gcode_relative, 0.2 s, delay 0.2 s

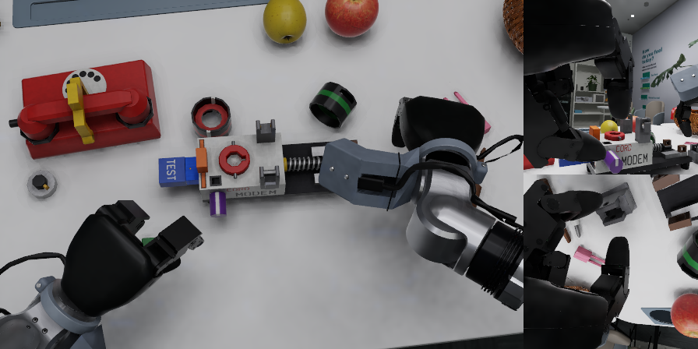R 318 -162 57, -1 3 -100, 100 -6 -1, 36, tips 4 61 129, 2 104 123, -41 42 60. L 219 99 107, 43 -55 -72, -27 68 -68, 29, tips 5 -65 119, 1 -108 125, -40 -49 61. Camera 54 30 776, 34 -3 -94, -8 -100 0

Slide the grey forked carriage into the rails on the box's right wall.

T1 G91 G1 X0.0 Y-0.6 Z-4.0 A0.0 B-0.1 C0.0 S42.3
T2 G91 G1 X0.0 Y0.0 Z0.0 A0.0 B0.0 C0.0 S35.1
